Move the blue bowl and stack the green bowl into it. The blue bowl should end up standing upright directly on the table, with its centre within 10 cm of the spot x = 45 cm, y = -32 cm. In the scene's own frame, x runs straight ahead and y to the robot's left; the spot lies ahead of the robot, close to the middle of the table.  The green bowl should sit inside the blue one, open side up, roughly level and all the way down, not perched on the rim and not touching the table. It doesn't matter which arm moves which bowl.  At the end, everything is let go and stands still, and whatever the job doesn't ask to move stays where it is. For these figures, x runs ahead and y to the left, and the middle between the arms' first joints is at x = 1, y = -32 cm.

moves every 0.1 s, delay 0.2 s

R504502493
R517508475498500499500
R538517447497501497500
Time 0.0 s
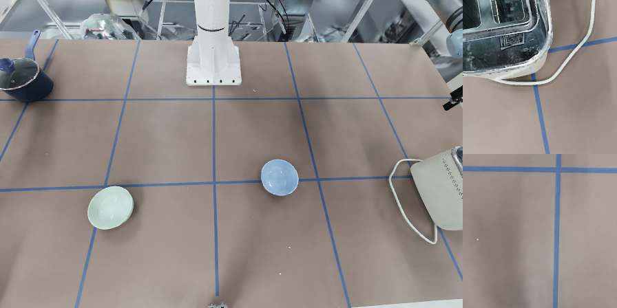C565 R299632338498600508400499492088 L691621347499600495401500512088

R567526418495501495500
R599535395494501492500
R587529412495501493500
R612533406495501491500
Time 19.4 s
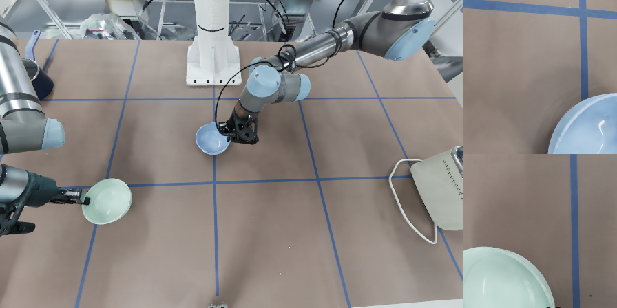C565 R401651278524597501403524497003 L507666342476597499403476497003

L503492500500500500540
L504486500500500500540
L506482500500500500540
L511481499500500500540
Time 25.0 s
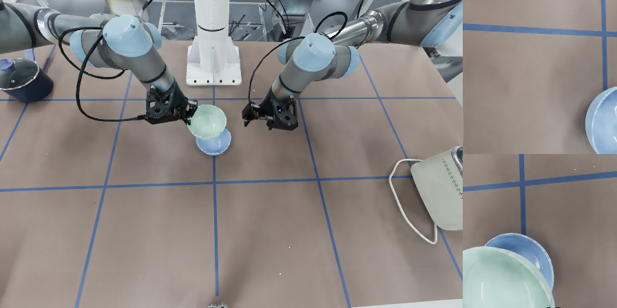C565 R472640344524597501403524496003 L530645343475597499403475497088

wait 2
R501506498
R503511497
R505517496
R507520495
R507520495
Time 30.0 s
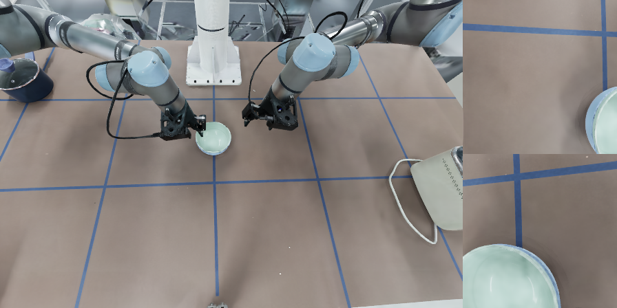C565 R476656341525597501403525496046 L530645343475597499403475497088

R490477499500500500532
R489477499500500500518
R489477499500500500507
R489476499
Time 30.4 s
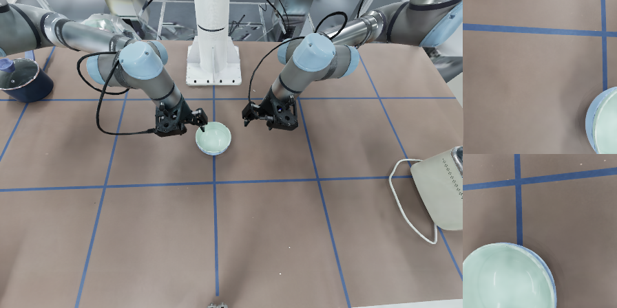C565 R474651341525597501403525496084 L530645343475597499403475497088

R489476499
R490476499
R492482499
R494488499
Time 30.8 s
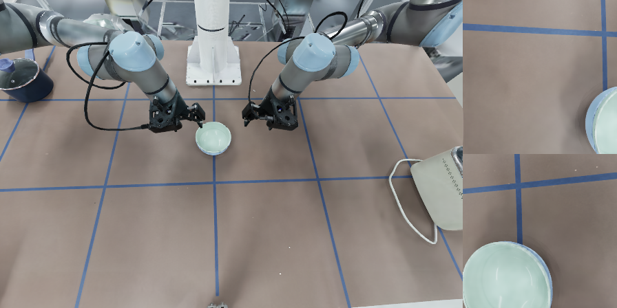C565 R472645341525597501403525496088 L530645343475597499403475497088

R496493499
R497496499
R498498499
hold
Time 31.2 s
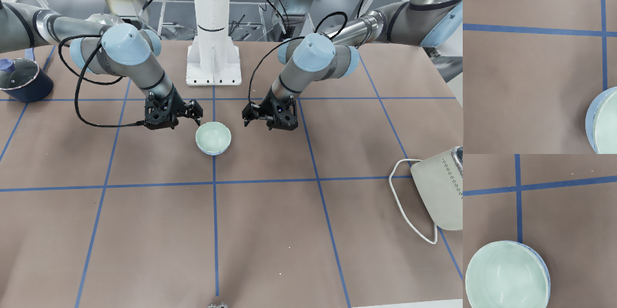C565 R471642341525597501403525496088 L530645343475597499403475497088

hold
hold
hold
hold
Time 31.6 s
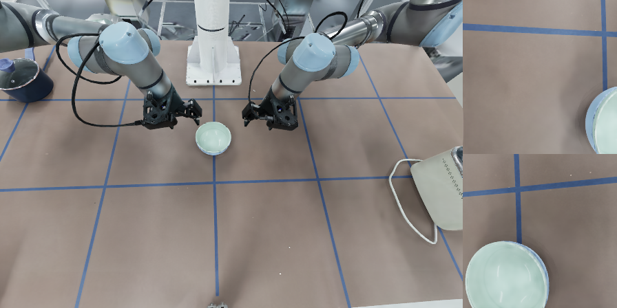C565 R470642341525597501403525496088 L530645343475597499403475497088

hold
hold
hold
hold
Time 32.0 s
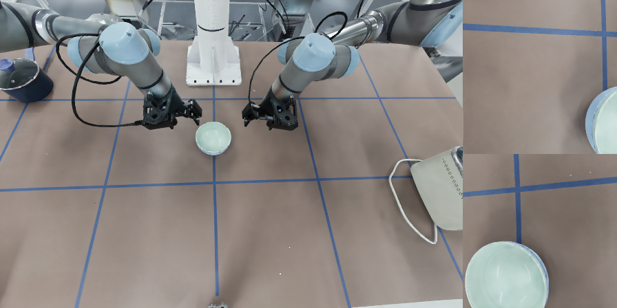C565 R470642341525597501403525496088 L530645343475597499403475497088

hold
hold
hold
hold
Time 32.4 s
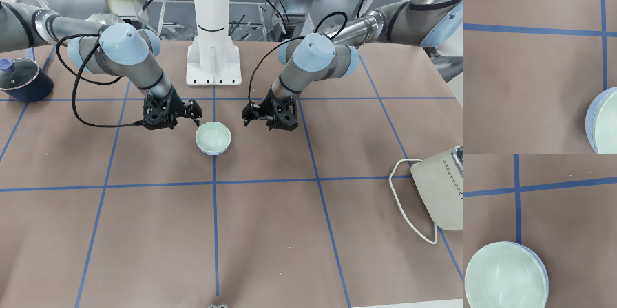C565 R470642341525597501403525496088 L530645343475597499403475497088

hold
hold
hold
hold
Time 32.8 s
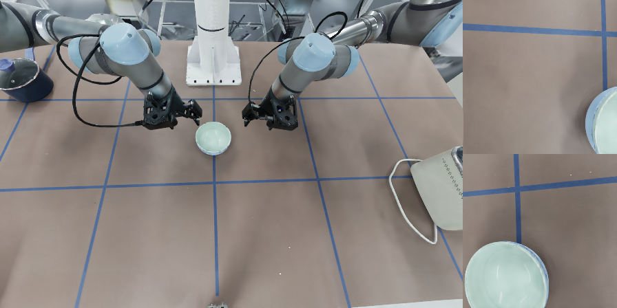C565 R470642341525597501403525496088 L530645343475597499403475497088

done
